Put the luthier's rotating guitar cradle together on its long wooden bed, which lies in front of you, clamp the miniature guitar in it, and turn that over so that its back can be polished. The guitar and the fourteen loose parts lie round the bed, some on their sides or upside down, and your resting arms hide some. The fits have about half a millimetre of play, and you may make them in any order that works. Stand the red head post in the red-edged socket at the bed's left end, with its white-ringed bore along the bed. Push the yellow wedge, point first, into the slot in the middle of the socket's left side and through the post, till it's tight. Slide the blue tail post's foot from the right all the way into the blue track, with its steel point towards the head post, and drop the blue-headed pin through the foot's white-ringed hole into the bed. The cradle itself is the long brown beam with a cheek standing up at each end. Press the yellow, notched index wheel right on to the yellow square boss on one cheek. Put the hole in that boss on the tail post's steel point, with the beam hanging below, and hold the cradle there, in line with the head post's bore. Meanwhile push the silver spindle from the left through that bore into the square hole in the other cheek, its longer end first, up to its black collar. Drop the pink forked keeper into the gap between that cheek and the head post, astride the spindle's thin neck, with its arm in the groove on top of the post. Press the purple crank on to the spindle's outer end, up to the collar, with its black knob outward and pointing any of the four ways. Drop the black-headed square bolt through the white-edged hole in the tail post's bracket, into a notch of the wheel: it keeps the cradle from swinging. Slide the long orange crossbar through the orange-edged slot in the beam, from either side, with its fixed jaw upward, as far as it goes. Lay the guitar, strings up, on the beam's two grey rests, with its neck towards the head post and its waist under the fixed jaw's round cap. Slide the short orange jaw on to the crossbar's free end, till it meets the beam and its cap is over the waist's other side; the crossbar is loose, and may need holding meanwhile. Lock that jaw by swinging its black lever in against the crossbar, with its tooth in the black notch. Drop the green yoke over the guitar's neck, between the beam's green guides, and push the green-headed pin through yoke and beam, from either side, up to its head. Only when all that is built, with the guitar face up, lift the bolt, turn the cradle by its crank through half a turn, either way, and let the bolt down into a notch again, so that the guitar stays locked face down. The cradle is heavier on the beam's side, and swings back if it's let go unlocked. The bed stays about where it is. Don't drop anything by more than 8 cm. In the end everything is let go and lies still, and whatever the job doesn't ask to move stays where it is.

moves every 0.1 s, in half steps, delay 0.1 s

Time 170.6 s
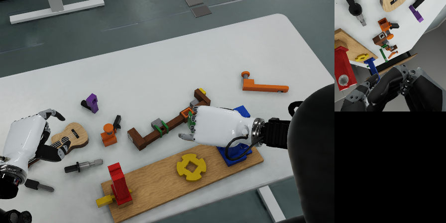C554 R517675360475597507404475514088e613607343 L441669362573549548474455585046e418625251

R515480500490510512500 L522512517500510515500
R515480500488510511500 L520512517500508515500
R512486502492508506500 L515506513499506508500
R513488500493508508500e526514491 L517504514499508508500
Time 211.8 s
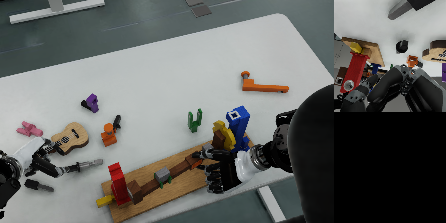C554 R514691355416508553504600491027e611620344 L436693356579557523459520589047e418613268

L495518509498506514500
L498510506497504510500
L496508505497504510500
L492508506496506513500e502508507
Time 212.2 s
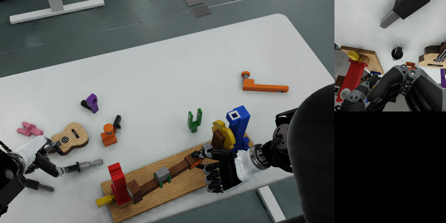C554 R514691355415508553504600492027e611620344 L435696357574564519461518590047e419613270

L492508506495508515500
Re491488503 L494514500496506513500
Re491486503 L495510503496504511500
L497508503498504508500
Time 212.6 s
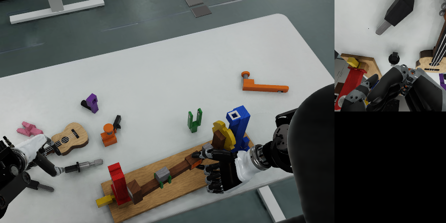C554 R514691355416508553504600491027e610618345 L432697357568572514463517591047e420614272

L501510503498504508500
L502512501498502508500
L503510503500502506500
L504510501498504506500
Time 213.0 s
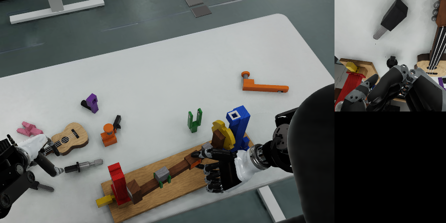C554 R514691355415508553504600492027e610618345 L431699358564576513463516592047e420614274

L504512499498504506500
L502510501498502508500
L502510501498502508500
L506510502500504506500
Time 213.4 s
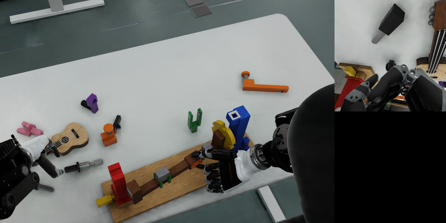C554 R514691355415508553504600491027e610618345 L431701358559580511464515592047e421615275

L504512501500504506500
L504510499
L504506499
L502504501
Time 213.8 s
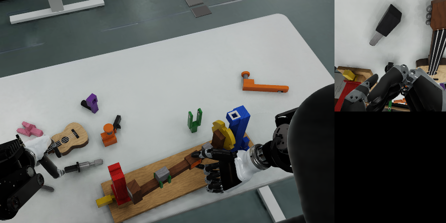C554 R514691355415508553504600491027e610618345 L431702358558581510465514593047e421615276

L502504501
L503504499
hold
hold
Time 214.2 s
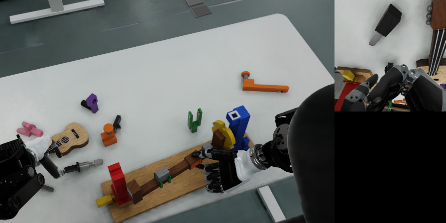C554 R514691355415508553504600491027e610618345 L431703358557581510465514593047e421616276

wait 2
R503500503
R506500506
R508500509500504500490
R507500511
R508502507500504500490
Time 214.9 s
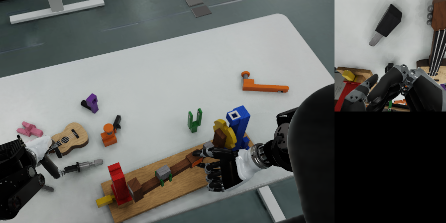C554 R515691356416508554503600491027e610617345 L431703358557581510465514593047e421616276

R508502507
R504500508500508500490
R501500511500512500490
R498502508500512500490
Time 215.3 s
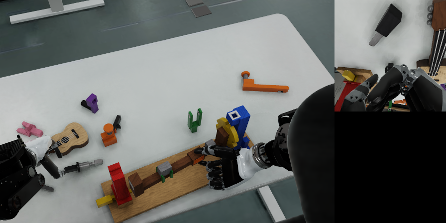C554 R516690357419507558503600492027e611618345 L431703358557581510465514593047e421616276

R498502508500512500490
R498502508498512499490
R498502508498512499490
R503504505500508500490
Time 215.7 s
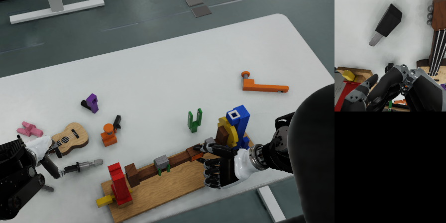C554 R515690359424507565502600491027e610619345 L431703358557581510465514593047e421616276

R508504502e497490501
R510502503e499486502
R511502506
R510502503
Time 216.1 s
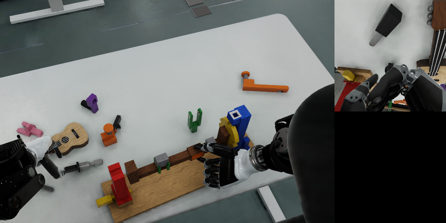C554 R516690360426507566501600491027e609618345 L431703358557581510465514593047e421616276

R507504504
R505504504
R505504504
R505504504
R505504504
R505504504
R506504502
R500500500
hold
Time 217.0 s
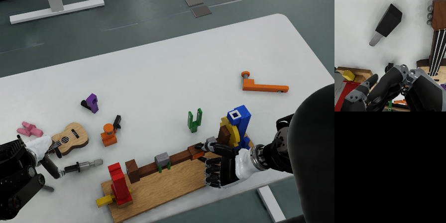C554 R517690360426507567502600491027e610618345 L431703358557581510465514593047e421616276

R497498497
R497498497
R497498497
R497498497 L502504501499500502479
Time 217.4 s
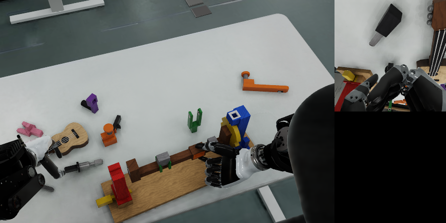C554 R517690360426507567502600491027e610618345 L431703358557581510465514593047e421616276

R497498497 L504506501499500502479
R497498497 L506508500498500499492
R497498497 L504508499
R497498497 L502510501
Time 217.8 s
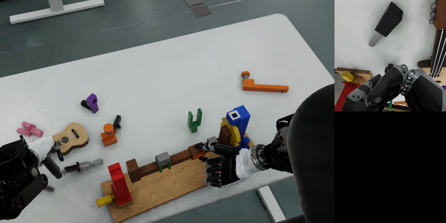C554 R517690360426507567502600491027e610618345 L432704358557582509465514593030e421616277

L502510501
L504508501
L502508501
L502508501
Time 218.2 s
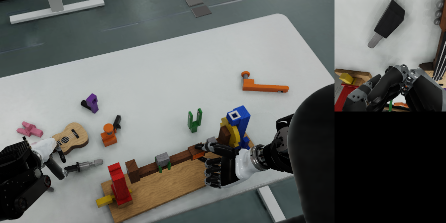C554 R516690360426507567502600491027e610618345 L433706358557582509465515592030e422617277

L502510501
L502510501
L502508501
L502508501
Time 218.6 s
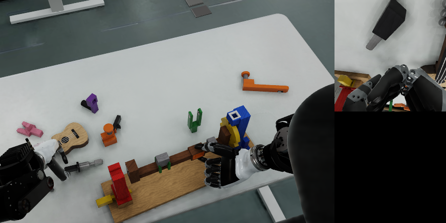C554 R516690360426507567502600491027e610618345 L434707358557582509465515592030e422618278

L502508501
L502510501
L501510503
L502510501
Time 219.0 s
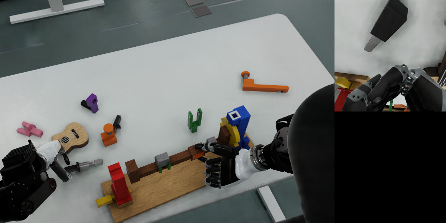C554 R516690360426507567502600491027e610618345 L435709359557582509465515592030e422619279

L502508501
L500504500
hold
hold
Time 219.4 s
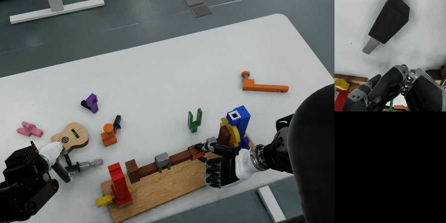C554 R516690360426507567502600491027e610618345 L436710359557582509465515592030e423620279

hold
L497500501500498500471
L497500501500498500471
L500500500500500500493
L500500500500500500493
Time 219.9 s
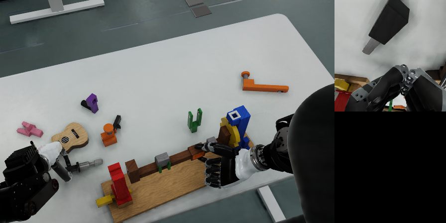C554 R516690360426507567502600491027e610618345 L435711359557582509464515592011e422619278

L500500500500500500493
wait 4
L503480490
L506462481501498498493
L510450461503494497493
L514450442506492495493
L516442431507494492493
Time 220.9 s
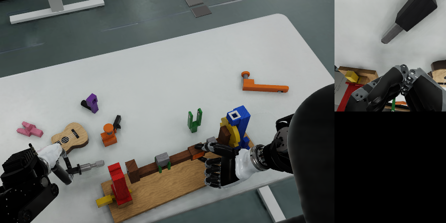C554 R516690360426507567502600491027e610618345 L439704353558580511463515592011e420615273

L512432430505494491493
L500430429506494494493
L494430427508496496493
L510436436509494497493
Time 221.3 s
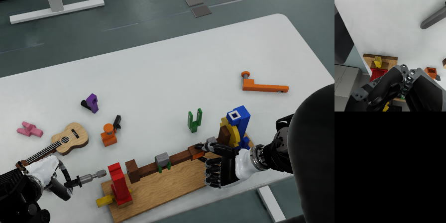C554 R516690360426507567502600491027e610618345 L442691338563576515461513591011e417606258

L531440449510494495493
L524464470505496497493
L503486490
L497496501
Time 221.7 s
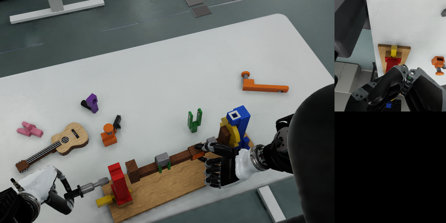C554 R516690360426507567502600491027e610618345 L446683330564574521459510591011e418600246

hold
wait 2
L501496503499504497493
L505496504494506494493
L503498505495504496493
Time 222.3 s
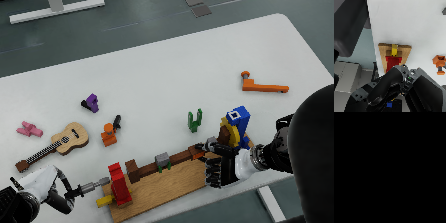C554 R516690360426507567502600491027e610618345 L446682330565573519460512591011e419600246

L508500507
L513502504
L513500504
L516500503
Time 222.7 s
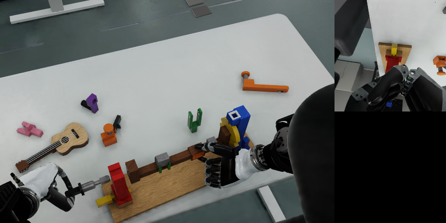C554 R516690360426507567502600491027e610618345 L447682331566573518461513591011e418600247

L515500505
L515500505
L516500503
L516500503
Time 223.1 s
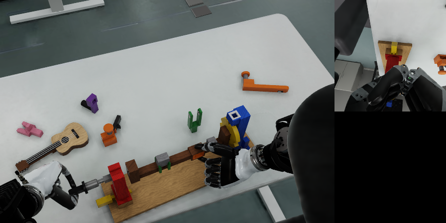C554 R516690360426507567502600491027e610618345 L449682332566573518461513591011e418601249

L515500505
L515500505
L515500505
L516500503
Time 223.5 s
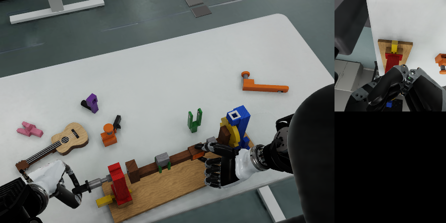C554 R516690360426507567502600491027e610618345 L451682333566573517461513591011e418601250

L514500502
L514500502
L513500504
L515500505
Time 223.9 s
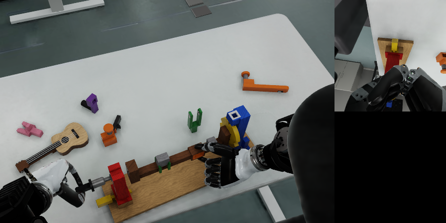C554 R516690360426507567502600491027e610618345 L452682333566573518461513591011e418602251

L515500505
L516500503
L516500503
L515500505
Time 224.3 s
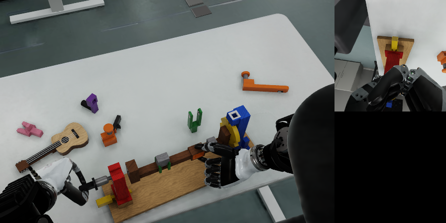C554 R516690360426507567502600491027e610618345 L454682334566573518461513591011e418602253

L512500502
L508500501
L506500500
L504500499
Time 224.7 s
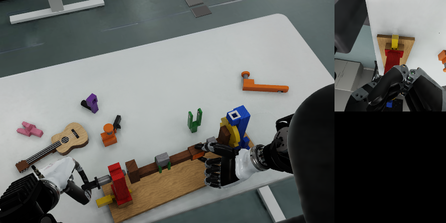C554 R516690360426507567502600491027e610618345 L455682334566573517461513591011e418603254

L504500499
L504500499
L504500499
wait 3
L500500500506500500493
R500500500500498500490 L499500502510498501493
L503502499
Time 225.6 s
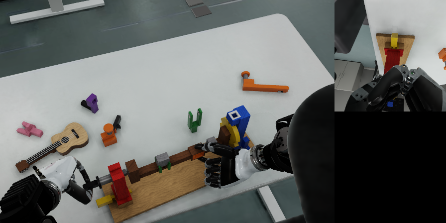C554 R516690360426507567502600491027e610618345 L456682335566572519462511592011e418603254

R501500503 L504502501
L508502502
L509500505
L509500505
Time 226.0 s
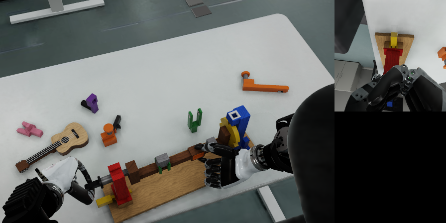C554 R516690360425507566502600491027e610618345 L457682335566572521461510592011e417603254

L509500505
L510500503
L510500503
L511500506
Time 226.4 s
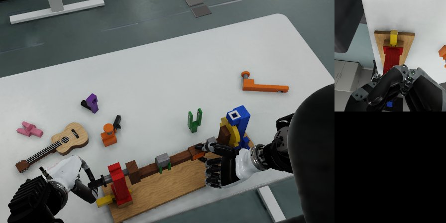C554 R516690360425507566502600491027e610618345 L459682336566572521461510592011e417604256

L511500506e503492516
L510500503e503490516
L511494506
L513496506
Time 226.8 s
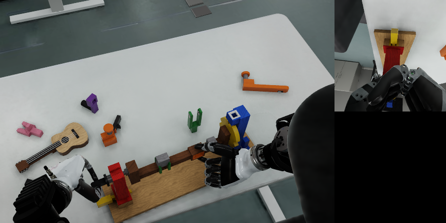C554 R516690360425507566502600491027e610618345 L460683336566573520460510591011e418603258

L511496506
L507496504
L505496504
L505496504
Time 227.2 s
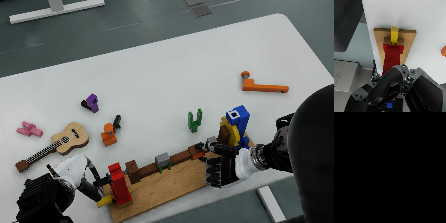C554 R516690360425507566502600491027e610618345 L461682337566573520461510591011e418604260

L503496503
L503496503
L503498503
L503498503
L502498501
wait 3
R502500501 L502500501
R504500501 L505500504
L505500504
hold
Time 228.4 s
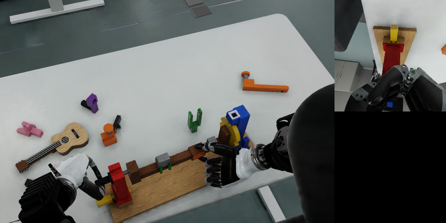C554 R516690360425507566502600491027e610618345 L462682337566572521461510592011e418604260

hold
hold
R500500500500500500521 L500500500500500500533
R500500500500500500521 L500500500500500500533
R500500500500500500516 L499502497498500499520
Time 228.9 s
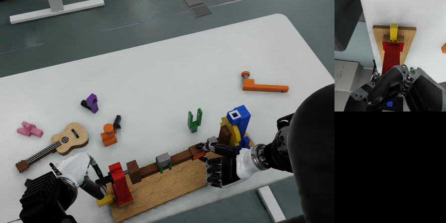C554 R517690360425507566502600491031e610618345 L463682338566572521461509592024e418604260

L495506494497500501505
L495504496
L494504498
L496502499
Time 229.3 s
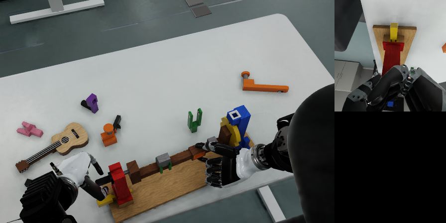C554 R517690360425507566502600491037e610618345 L463682338566572520462509592034e418604260

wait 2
R511500493503496499500 L491496495499504502500
R519500485504492495500 L483492493499506504500
R524500483502492494500 L477486495500506506500
R524498484504494495500 L477486495499508508500
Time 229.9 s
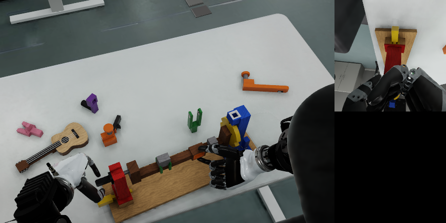C554 R519690358423508563504600493037e612617344 L461681336565574517464510593034e418603258

R518500491503496497500 L482488498501506504500
R519496493503496497500 L487496502503504505500
R525494495503496497500 L487504502504506508500
R528492496503496497500 L489506503501506509500
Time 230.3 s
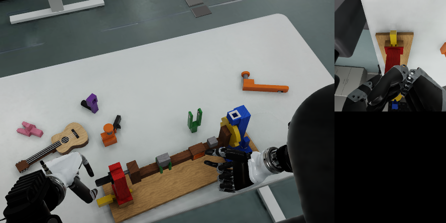C554 R523690355421508560507600495037e615614343 L458680336563576515469508595034e418601255

R530492497505496497500 L487508502501506509500
R530492497506494495500 L489506503502506507500
R528494496504494495500 L492508499500506506500
R528492496505496497500 L489508501501506509500
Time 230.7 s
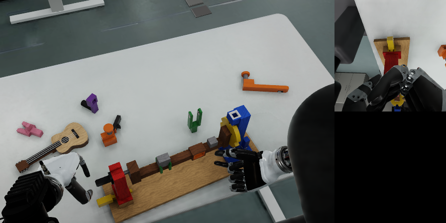C554 R529688354418509557510600499037e620611341 L454682336558580513473505596034e418601255

R520494498 L494504500501504504500
R518494502503498499500e508482494 L497506503501504503500e501492509
R523490501505496497500e513478492 L492510504502506507500e503494511
R526486504505496497500 L493500515506508508500
